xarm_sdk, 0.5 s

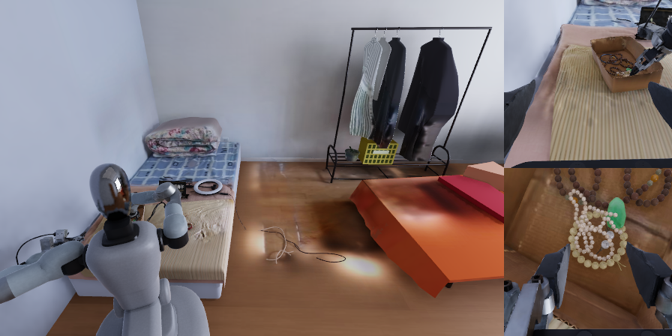R 682 104 44, 40 18 -90, 40 -92 -1, 48. L 424 342 248, 93 -23 -28, -24 -97 -2, 92. Camera -924 -256 1275, 82 -29 -49, -33 -94 0
right.set_servo_cartesian([682.0, 104.4, 44.0, -179.6, -26.0, 23.2])
right.set_gripper_position(440)
left.set_servo_cartesian([423.7, 341.8, 247.6, -176.9, -73.8, -17.0])
left.set_gripper_position(846)

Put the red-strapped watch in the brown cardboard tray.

right.set_servo_cartesian([675.0, 86.9, 101.8, -179.5, -26.1, 22.4])
right.set_gripper_position(456)
left.set_servo_cartesian([423.7, 341.8, 247.4, -177.0, -73.8, -16.9])
left.set_gripper_position(850)
